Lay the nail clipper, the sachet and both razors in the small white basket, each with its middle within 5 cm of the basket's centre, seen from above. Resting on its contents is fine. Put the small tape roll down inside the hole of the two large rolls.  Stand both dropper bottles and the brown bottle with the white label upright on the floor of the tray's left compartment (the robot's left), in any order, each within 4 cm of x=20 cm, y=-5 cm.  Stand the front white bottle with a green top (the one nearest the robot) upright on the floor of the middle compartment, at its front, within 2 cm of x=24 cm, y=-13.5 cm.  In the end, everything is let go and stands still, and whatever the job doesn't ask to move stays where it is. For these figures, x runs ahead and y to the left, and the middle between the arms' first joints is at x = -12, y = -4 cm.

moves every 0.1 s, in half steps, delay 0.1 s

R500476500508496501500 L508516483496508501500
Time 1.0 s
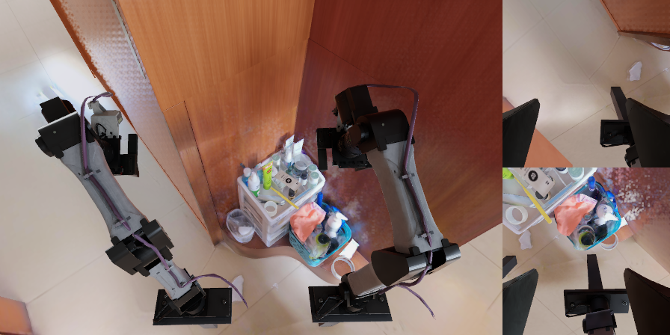C556 R554654354501589546600498502087 L410652349498588547600501502087

R500452502516492502500 L518530466492518501500
R498424502529488504500 L526538450492528503493
R499400504537486505500 L529530440497534508493
R500398500537484505500 L529524442501534510500
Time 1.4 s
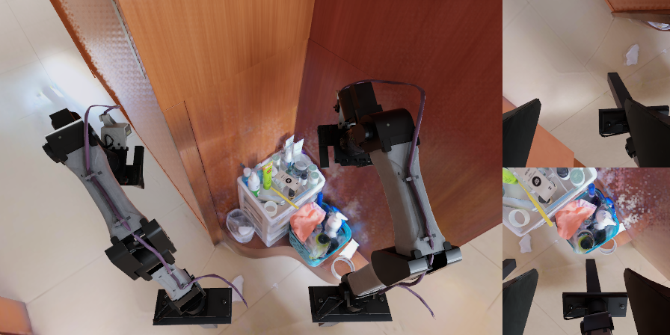C556 R554649355500586551600498504087 L413660343505592538600497495083

R500394498539484507500 L529526444501536508495
R501398496537484505500 L529534446501538506495
R501400494537484505500 L528536448499538504500
R501410494533486504500 L530536450499540506495
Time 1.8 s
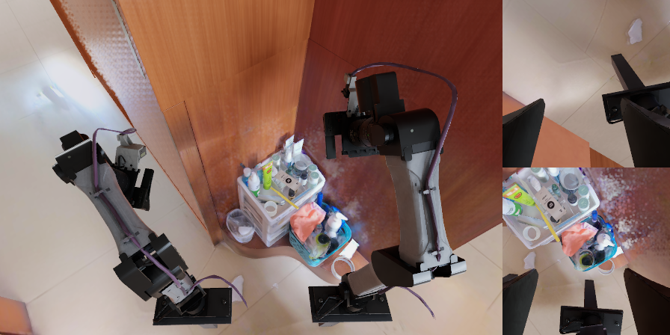C556 R554635356493575566599499511087 L418668332510594531598497479076

R499424496527486505500 L532538450499542506495
R498438498523488503500 L530534454501538506500
R498460502514490502500 L540534465501544508495
R498478500508494501500 L549536474501548508495
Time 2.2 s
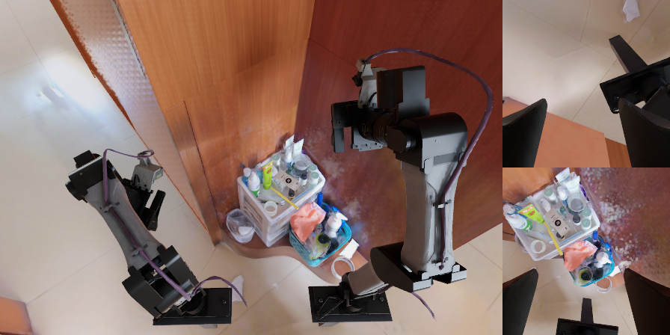C556 R554624356488565575599500517087 L424676323516596524592495461071

R498486500506496501500 L536522485503536508500
R500488498 L544516498503538508500
R500488498 L557520505503544510500
R500488498 L573526505501550508492
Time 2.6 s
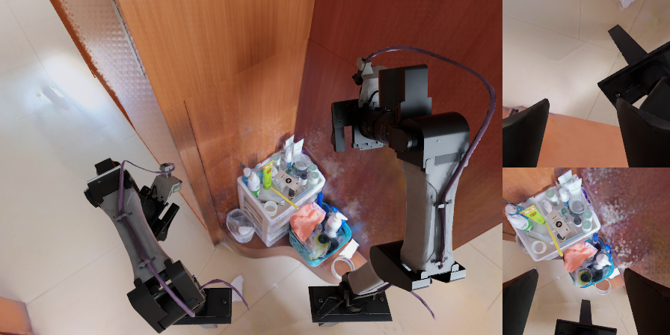C556 R554623356487565575598499518087 L431681320519597518581495442067

R500488498 L575528503501548508492
R502488498 L573528505501546508491
R500488498 L575530503501544508495
R500488498 L575528503501542508493
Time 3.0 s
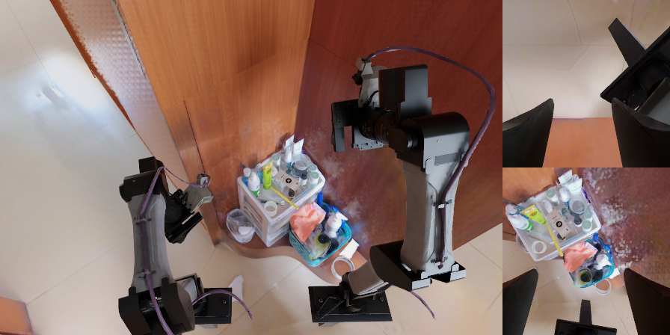C556 R554623356486565575598499518087 L444687321520598510559496419057

R502488498 L575526505501542506495
R502488498 L574518513501540504491
R500488498 L573514521501540504494
R502488498 L574510529501542504490
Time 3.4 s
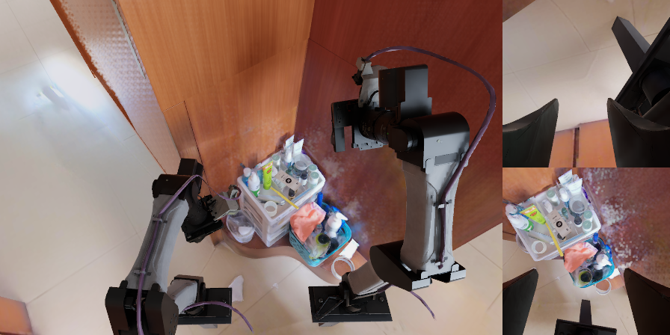C556 R554623356486565575598499518087 L457691323519598504534497406047

R502488498 L575506535502542504493
R502488498 L576498541504544501490
R500488498 L579490549508546499494
R500488498 L581488552510548497490
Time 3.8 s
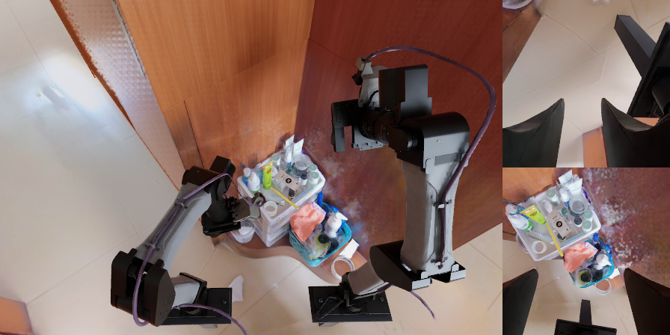C556 R554623356486565575598499518087 L469695327515599495509494401035

R502488498 L583488554510550497493
R502488498 L583490554510552497491
R502488498 L581490554510554497495
R502488498 L577492555509556495500
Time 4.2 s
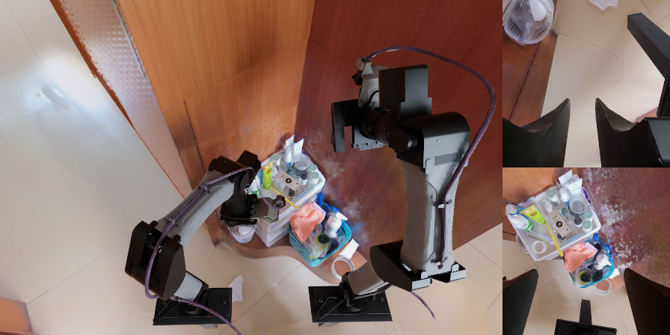C556 R554623356486565575598499518087 L482696333513599491483493402024

R502488498 L576494557511556495500
R502488498 L572496557511556493500
R500488498 L572498557513558492500
R499490496 L572498559513558490500
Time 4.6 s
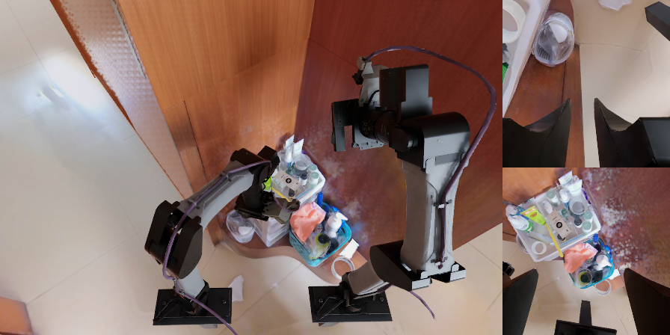C556 R554623356486565575598500519087 L492698341511599489457494410022

R499490496 L574498557513560490500
R499490496 L574498557513560490500
R499490496 L574498557511560491500
R499490496 L574498557511560491500
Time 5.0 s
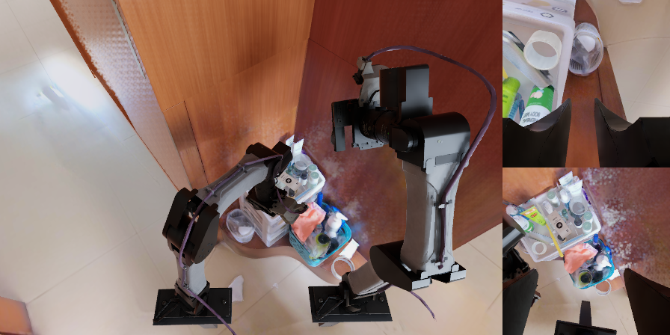C556 R554623356486565575598500519087 L502700349510599489434498425022

R499490496 L573500555511560493500
R499490496 L553496536509544493500
R499490496 L542508527507536495500
R500492498 L535514524507530493500
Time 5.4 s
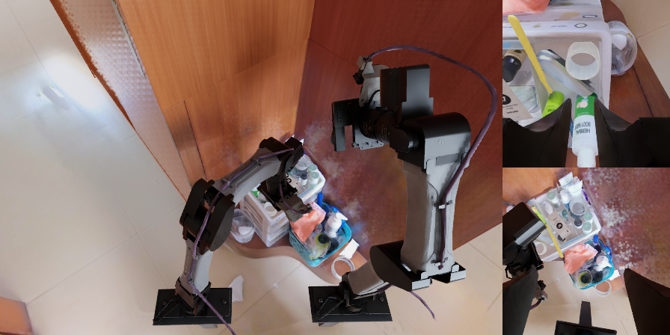C556 R554623356486564576598500519087 L510703356510599489418501443022

R500496498 L535522524507526495500
L529514521505520495500
L522514513505514495500
L520514512505510495500
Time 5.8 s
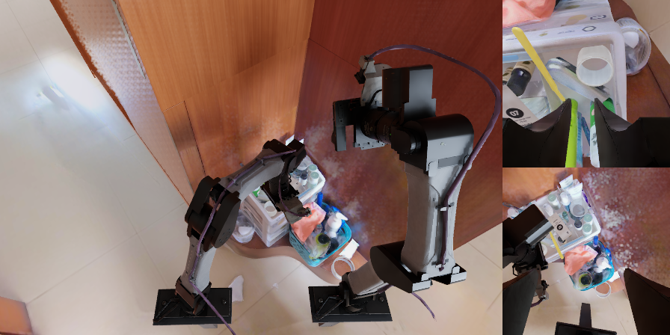C556 R554622356486563576598500519087 L513707358509599489412503452022

L515516506503508496500
L508522499500506500500
L508522499
L508522499
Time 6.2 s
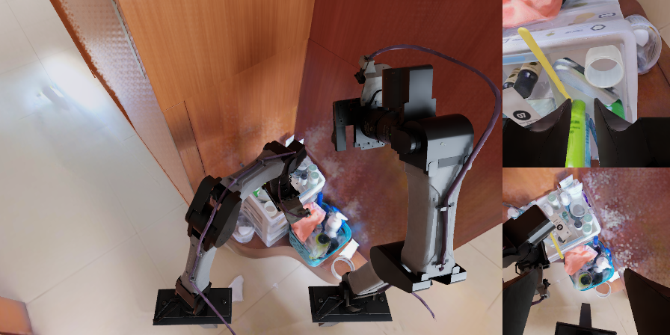C556 R554622356486563576598500519087 L515708360511599491411506455022

L508524499
L506520499
L506514497
L506508497
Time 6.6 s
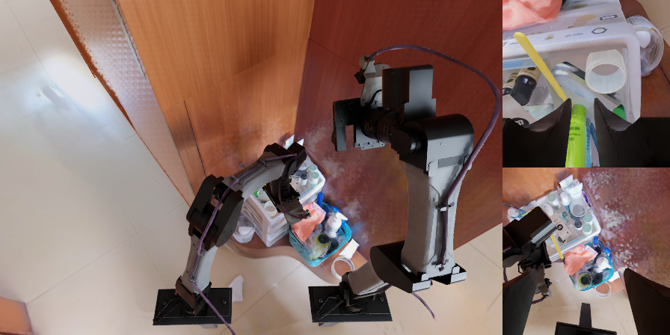C556 R554622356486563576598500519087 L515711360511599491411505455022

L506506499
L506506499
L506506499
L506506499
L506506499
L506506499
L506506497
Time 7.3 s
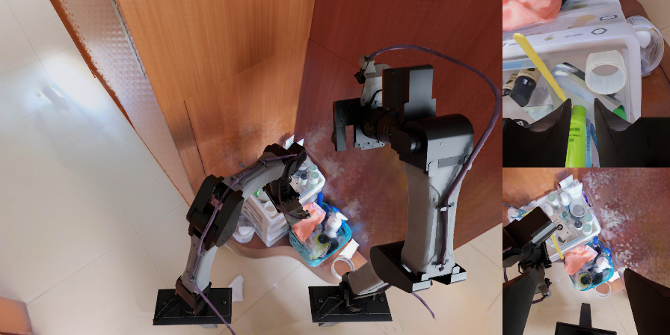C556 R554622356486563576598500519087 L515711360511599491411505455022

L504504498
hold
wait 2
L503512496498502500500
L505522491494504503500
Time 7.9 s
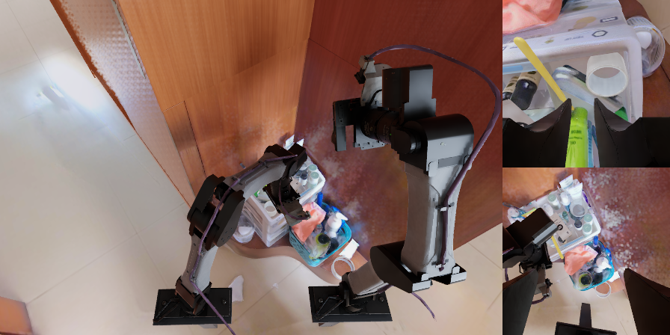C556 R554622356486563576598500519087 L516712360510599491410505456022

L504528487493504505500
L503520490494502503500
L501514492496500502500
L499512496496500502500
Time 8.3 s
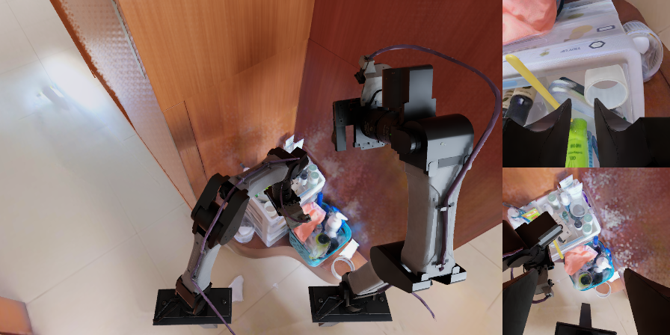C556 R554622356486563576598500519087 L516716359508599488410502457022

L499516496
L499518496494500503500
L499516496
L500512498
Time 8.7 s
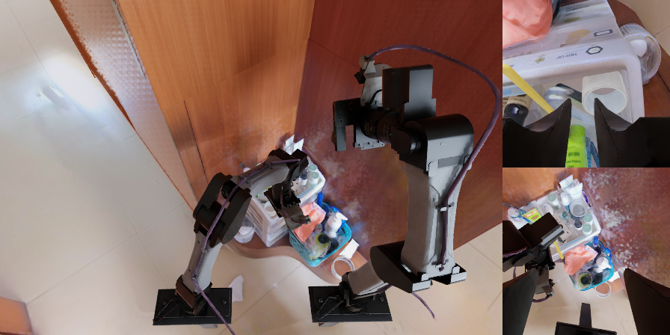C556 R554622356486563576598500519087 L516718358506599486409500458022

L502506498
L502502500
hold
hold
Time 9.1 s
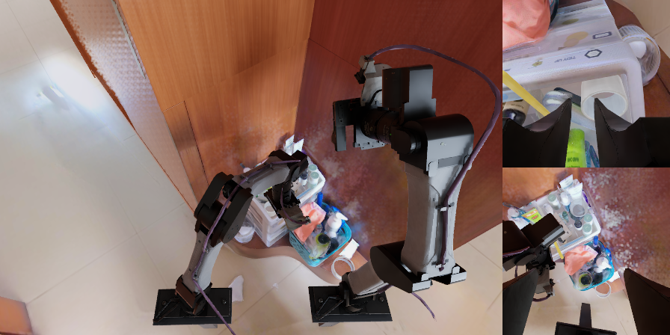C556 R554622356486563576598500519087 L515719358506599485409499458022

L502500498498500500478
L502500498498500500478
L502498500498500500492
hold
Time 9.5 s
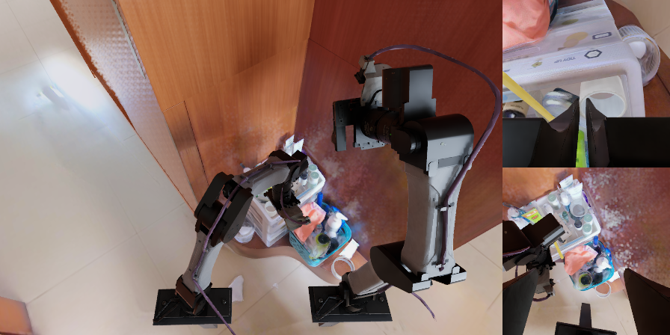C556 R554622356486563576598500519087 L515720358505599485409499458006

L504498501
L504498501
L504498501
L504498501
L504498501
hold
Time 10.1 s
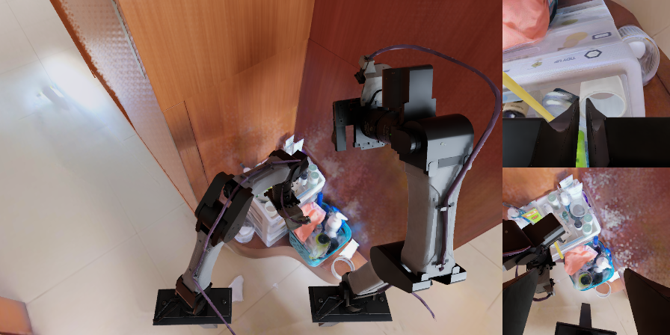C556 R554622356486563576598500519087 L515720358505599485409498458006

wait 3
L504484501503500496496
L504468503507500493496
L507438505513500488496
L509408509516500484496
L518386502520494481496
L528374498520490479496
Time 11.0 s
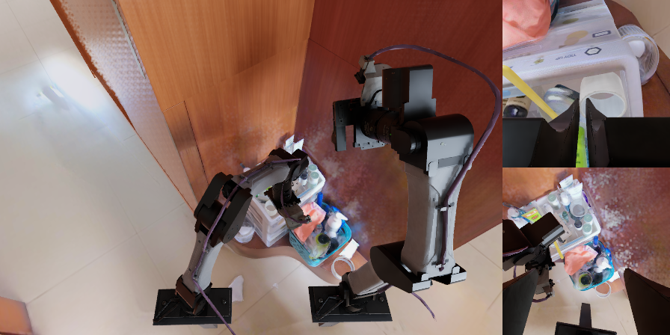C556 R554622356486563576598500519087 L516716358507599486409500458006

L545404476512476482496
L555440459502464488496
L560470446495454493496
L561486444491448493496
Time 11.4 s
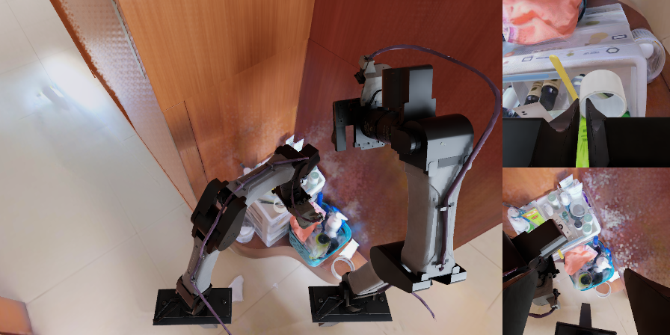C556 R554622356486563576598500519087 L524706354513599491413507451006

L545494458491454495496
L545506460490454497496
L551512459488452498496
L548508466492458497496
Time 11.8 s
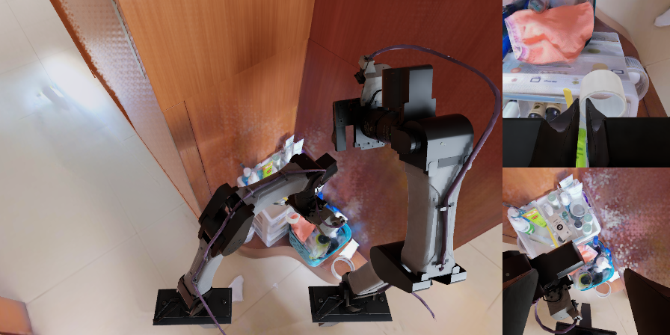C556 R554622356486563576598500519087 L533707345516598489424505435006

L554510465492462497496
L560510468496466497496
L565512472495468495496
L567516469498472496496
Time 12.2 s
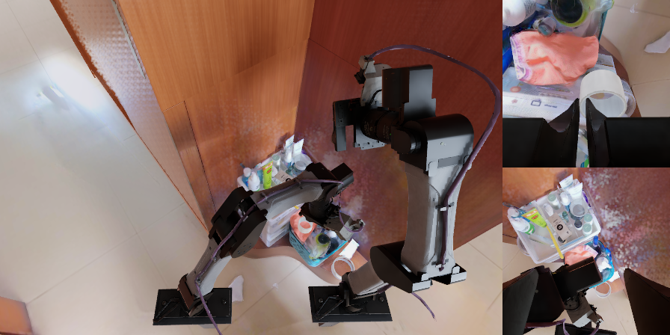C556 R554622356486563576598500519087 L543710339518598488434503425006

L569518475499474496496
L574520477501476494496
L551512488501482496496
L549510490502482498496
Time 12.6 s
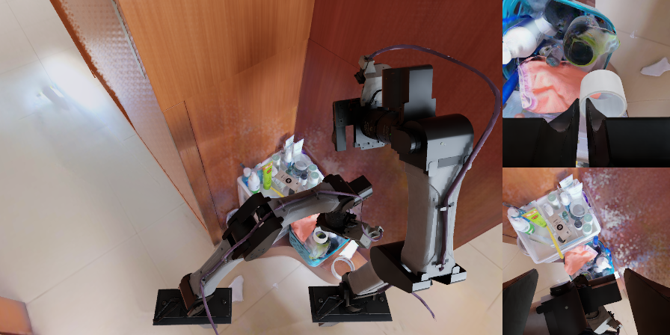C556 R554622356486563576598500519087 L554716333520597488441503419006

L559510491503482496496
L571518485503480496496
L549514486504484499496
L547520490506484499496
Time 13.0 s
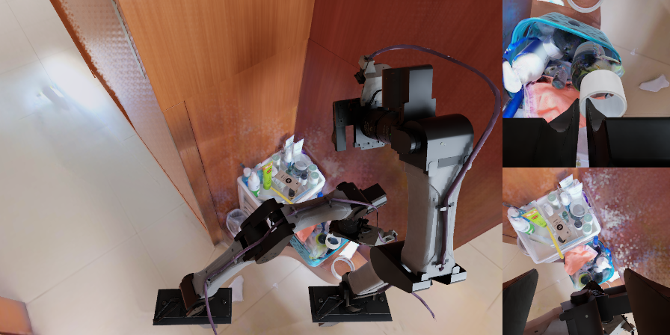C556 R554622356486563576598500519087 L564720330522597489445503416006

L554522495508482497496
L560528494508482497496
L552548493508484497496
L542560495510488497496
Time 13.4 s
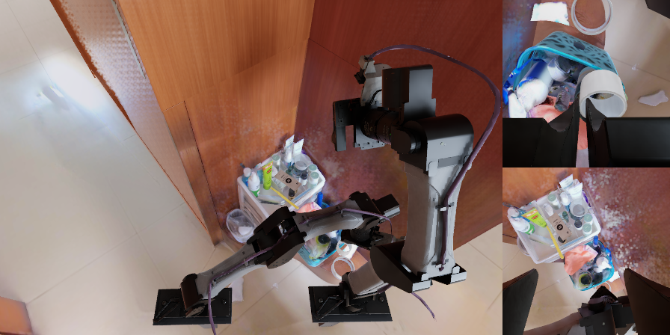C556 R554622356486563576598500519087 L574726327524597491449505414006

L532562502510488499496
L521568505512490500496
L519574506512490498496
L515576506512492500496
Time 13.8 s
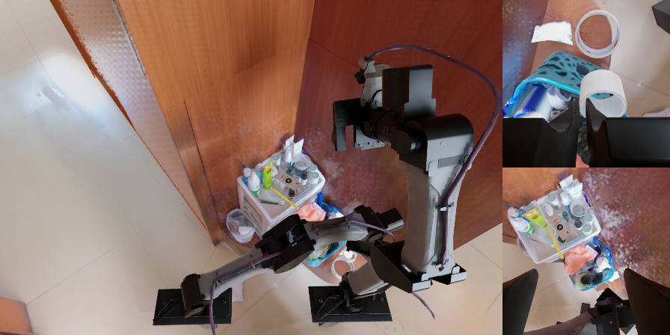C556 R554622356486563576598500519087 L581738325527596495452509413006

L496558502509492505496
L490568503509496509496
L494564503509496509496
L499564504509498509496
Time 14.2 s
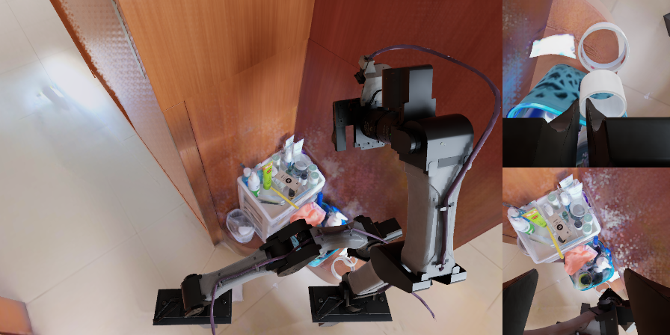C556 R554622356486563576598500519087 L583749324527596498452512413006

L502556504509498507496
L507530509510498503496
L512510513510500499496
L516504514512500498496
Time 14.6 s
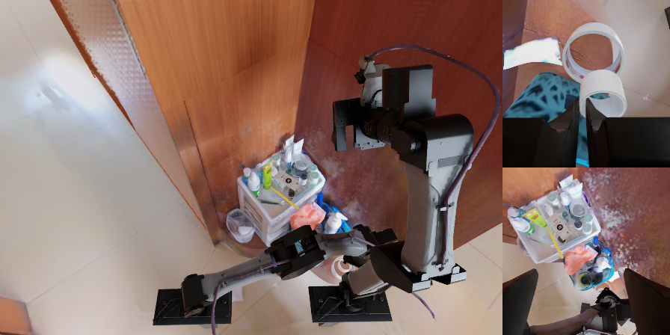C556 R554622356486563576598500519087 L582760322521598499450510414006

L512506513510500499496
L505510509510500503496
L501512508508502503496
L503510510508502503496
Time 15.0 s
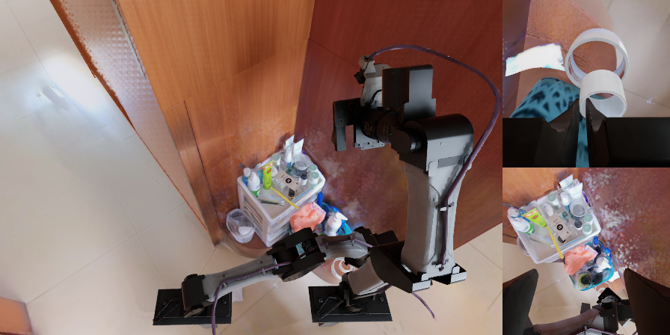C556 R554622356486563576598500519087 L583762322521598500450511414006

L505508511508502503496
L505504511508500501496
L503498512508500501496
L503492512508500499496
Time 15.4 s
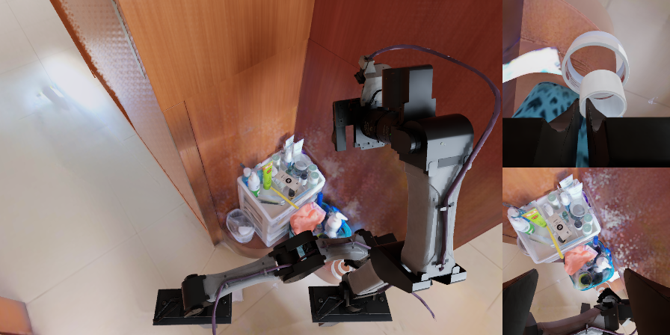C556 R554622356486563576598500519087 L583765322520598501448511415006

L503490512508498499496
L503490512508498499496
L503490512506498499496
L503490512506498499496
L503490512506498499496
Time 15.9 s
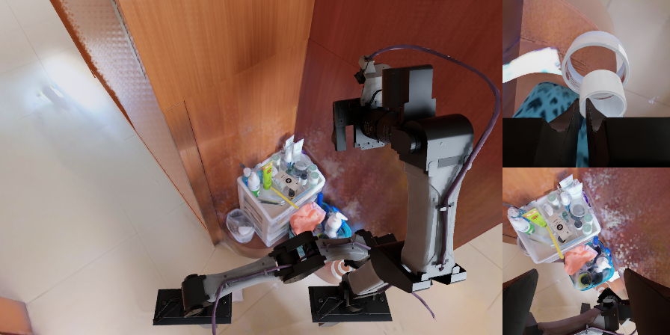C556 R554622356486563576598500519087 L583765322520598501448511415006

L501492510506498499496
L501494510506498499496
L499494510506498499496
L499494510506498499496
L497494510506498501496
L495494509506498501496
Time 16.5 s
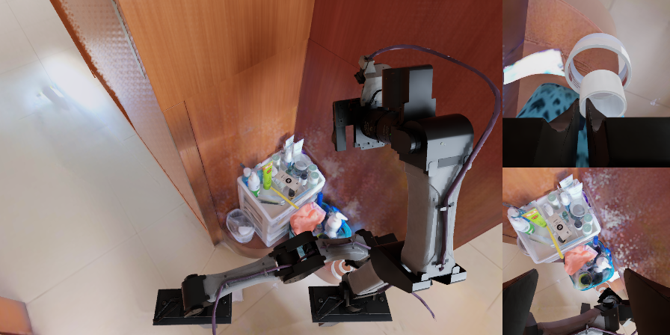C556 R554622356486563576598500519087 L584765323521598501448512415006

L497494510506498501496
L495494509506498501496
L495494509
L495494509506498501496
L495494509504498503496
L495492509
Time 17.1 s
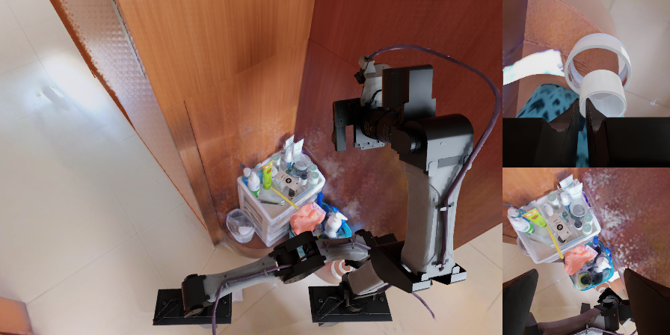C556 R554622356486563576598500519087 L584765322520598501448512415006

L499492510506498499496
L503492512506498499496
L499492510506498499496
L497492510506498501496
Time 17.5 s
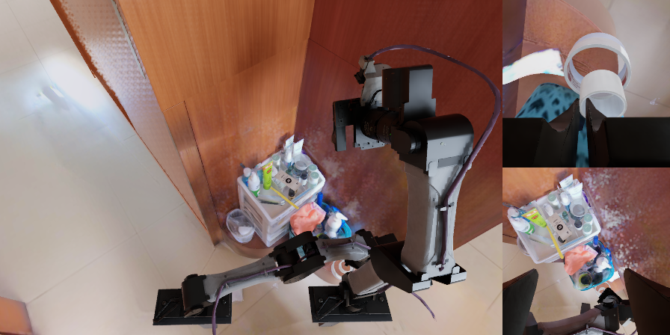C556 R554622356486563576598500519087 L584765322520598501448512415006

L499492510506498499496
L497492510506498501496
L497492510506498501496
L497492510
L497492510
L501498508506498499496
L503502508506500499496
L507506505506500497496
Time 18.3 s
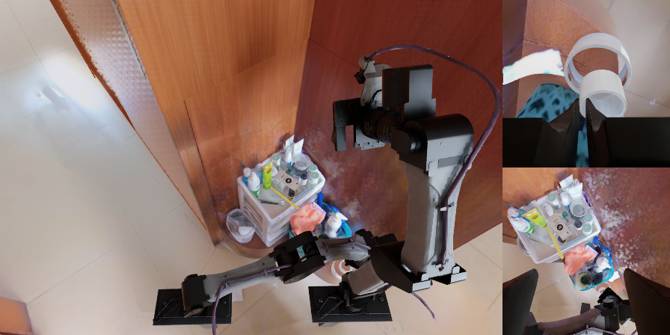C556 R554622356486563576598500519087 L584765323520598501448512415006

L507508505506500497496
L503506506506498499496
L499504506
L499502508
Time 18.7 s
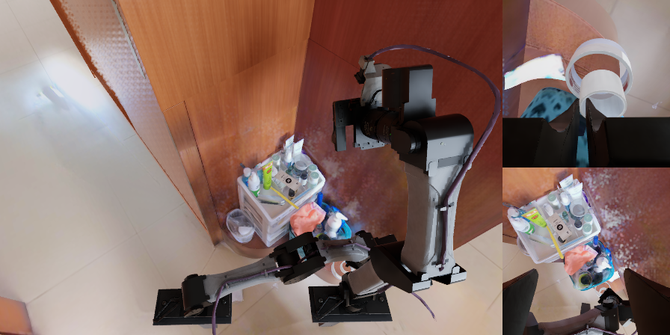C556 R554622356486563576598500519087 L585766322522598502448513416006

L499498510506498499496
L501494510506498499496
L499494510506498499496
L497494510
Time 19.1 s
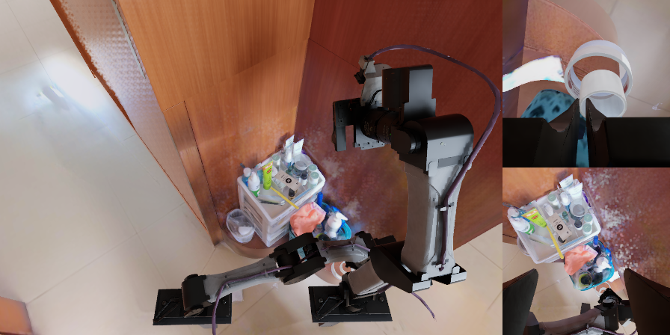C556 R554622356486563576598500519087 L585767322522598502448513416006

L497494508506498501496
L497494508
L497494508
L497494510
L497494510
L497494510
L497494510
L497494510
L497494510
L497494510
L497494510
L497494510
L497494510506498501496
L497494510
L497494510
L497494508
L499494506
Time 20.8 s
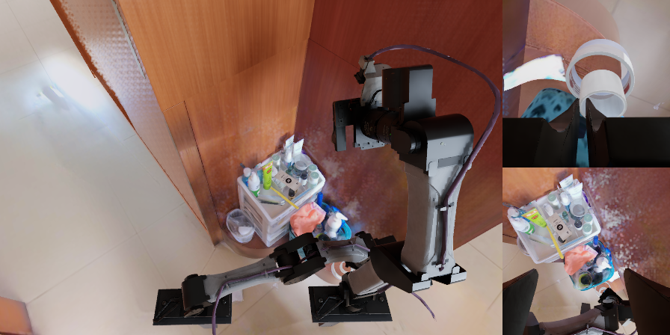C556 R554622356486563576598500519087 L585767323522598503448514416006

L499494504
L498494502
L500502502
L498508500
L500510500
L498516500
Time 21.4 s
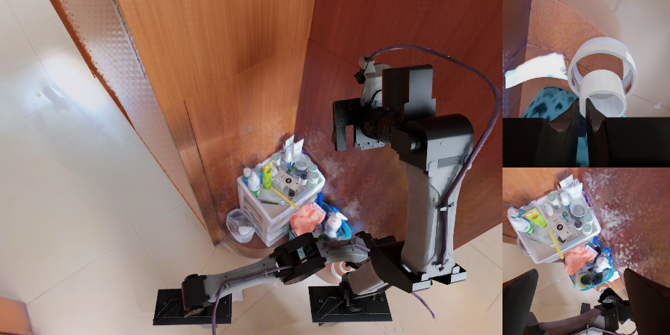C556 R554622356486563576598500519087 L585767323522598504448515416006

L498522500
L496524501
L496526501
L500522502
